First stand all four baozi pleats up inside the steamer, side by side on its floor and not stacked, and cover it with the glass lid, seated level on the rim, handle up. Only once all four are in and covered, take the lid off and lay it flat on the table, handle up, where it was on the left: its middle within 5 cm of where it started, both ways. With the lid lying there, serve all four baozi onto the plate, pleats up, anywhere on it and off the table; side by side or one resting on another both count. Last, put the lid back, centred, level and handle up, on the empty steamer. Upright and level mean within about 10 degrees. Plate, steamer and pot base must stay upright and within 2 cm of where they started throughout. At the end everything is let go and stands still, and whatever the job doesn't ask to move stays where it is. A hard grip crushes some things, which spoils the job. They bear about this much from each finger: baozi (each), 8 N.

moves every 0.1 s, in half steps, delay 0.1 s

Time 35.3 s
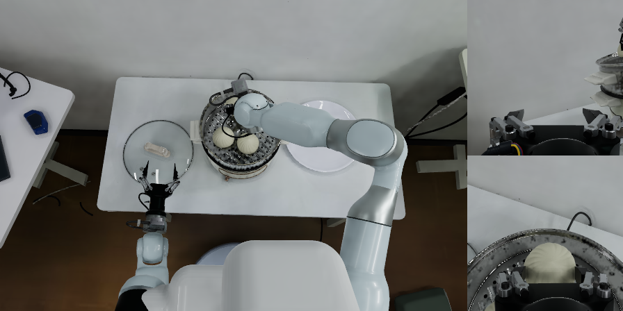C571 R497784389485586548594498533071e577677311 L434789342502507600596526496090e442765178

R486540498500502500500
R487542495
R491534494e499538506
R496526498e507538503
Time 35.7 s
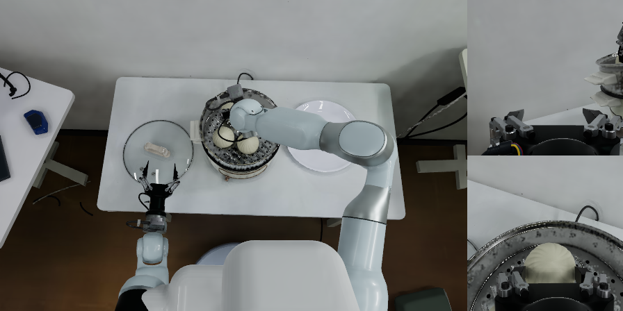C571 R495790389486586549594497533071e575683312 L434789342502507600596526496090e442765178

R498526497
R500522497
R499518498
R497518500
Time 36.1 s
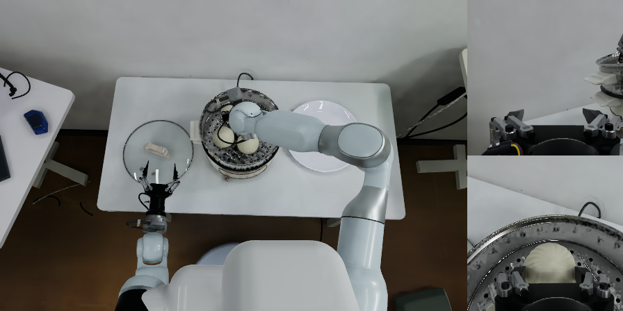C571 R494794389486586548595498532071e576688313 L434789342502507600596526496090e442765178

R499520498e506528501
R498520497e507532500
R499514496
R502506499
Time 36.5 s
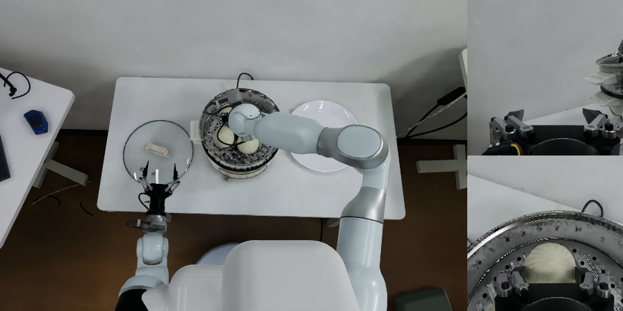C571 R494797388485586548595498532071e576692313 L434789342502507600596526496090e442765178

hold
hold
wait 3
R500500500500500500520
R500500500500500500520
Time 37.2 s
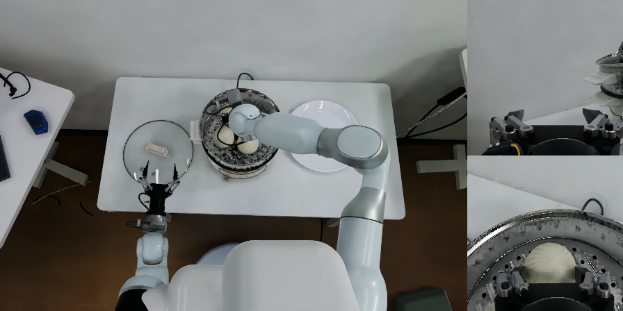C571 R494797388486586548595498532075e576692313 L434789342502507600596526496090e442765178

R500500500500500500514
hold
hold
hold
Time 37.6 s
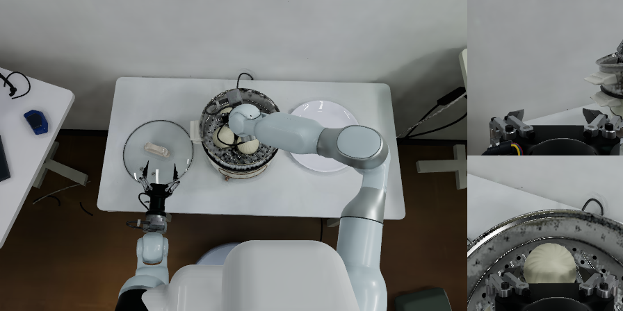C571 R494797389486586548595498532090e577691313 L434789342502507600596526496090e442765178

hold
R506474491
R511446485
R532422483
R553414482502502503500e576460473
R570434488e580470471
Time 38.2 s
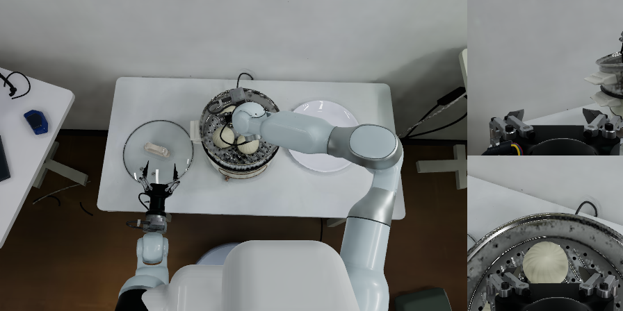C571 R500785384486586548595498532090e585686310 L434789342502507600596526496090e442765178

R569456491501504502500
R572472491503504500500
R572480491
R575488489500504500500
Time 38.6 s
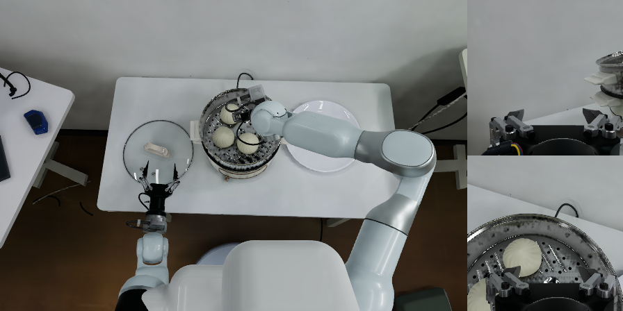C571 R513778382486586550595498531090e598681304 L434789342502507600596526496090e442765178

R576488490
R574492490501504502500
R576494490
R577496488501504502500
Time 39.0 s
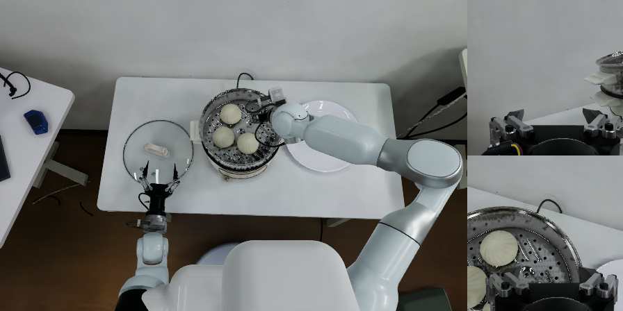C571 R528776380486585550596498529090e609680297 L434789342502507600596526496090e442765178

R577496488
R574498487502504499500
R575500489
R572500488501504502500
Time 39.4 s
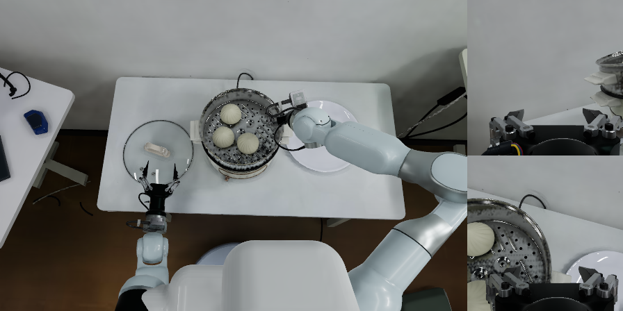C571 R542776378488585552596497527090e619680289 L434789342502507600596526496090e442765178

R575500489
R576504486501504502500
R575508489
R574516487500504500500e532498458
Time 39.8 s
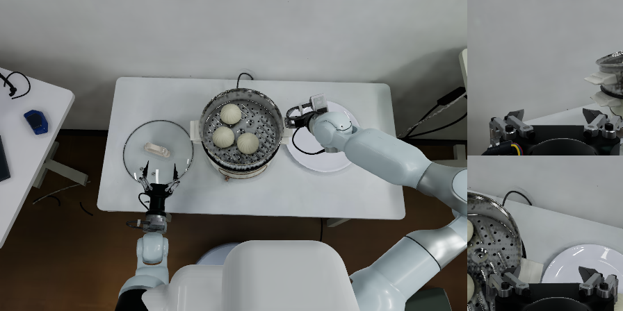C571 R557777376488584553597498525090e627680280 L434789342502507600596526496090e442765178

R572518488500506500500e528498460
R570522488
R567528487501504502500
R567536487501506502500
